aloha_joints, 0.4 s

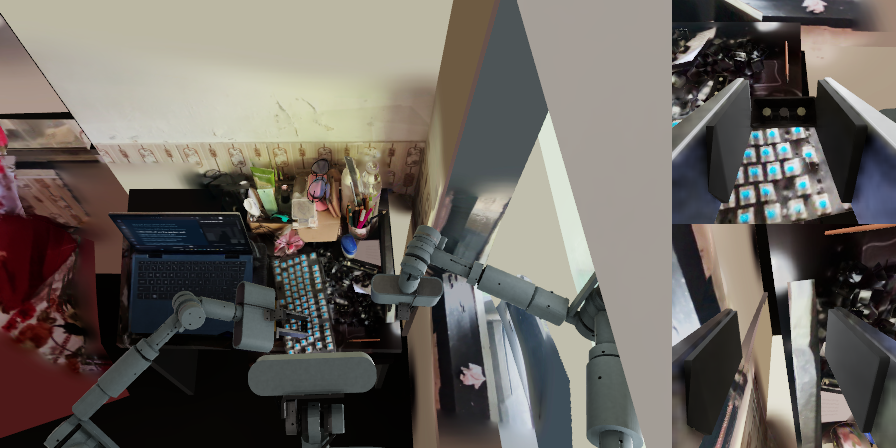R joints 26 69 8 -83 67 88 -112, 500 -196 131, 8 -3 -100, 10 99 -2, 48. L joints -155 -73 136 -100 -64 62 49, 459 54 119, -1 -81 -59, -100 0 1, 35. Camera 52 -25 1397, 48 -1 -88, -3 -100 0
[-2.698, -1.275, 2.366, -1.741, -1.120, 1.086, 0.857, 0.40, 0.462, 1.208, 0.138, -1.451, 1.171, 1.534, -1.963, 0.54]

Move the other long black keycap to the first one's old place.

[-2.698, -1.275, 2.366, -1.741, -1.120, 1.086, 0.857, 0.32, 0.532, 1.023, 0.181, -1.596, 1.346, 1.623, -2.025, 0.53]
